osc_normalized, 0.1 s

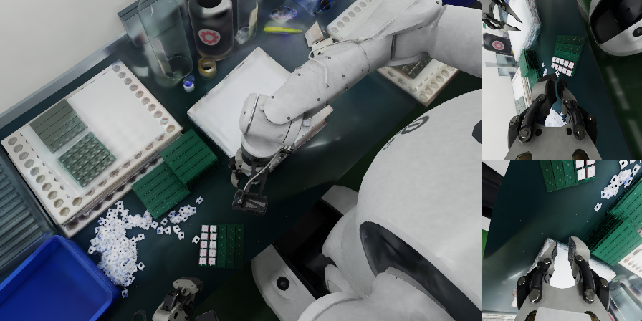R 285 139 94, -6 30 -95, 81 57 13, 20. L 182 382 95, 30 -77 -57, -65 27 -71, 0. Camera 158 261 819, 23 -20 -95, -66 -75 0

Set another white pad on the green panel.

[0.041, -0.166, 0.001, -0.006, 0.035, -0.072, 0.67, 0.031, 0.152, 0.048, 0.003, 0.005, -0.002, 1.00]
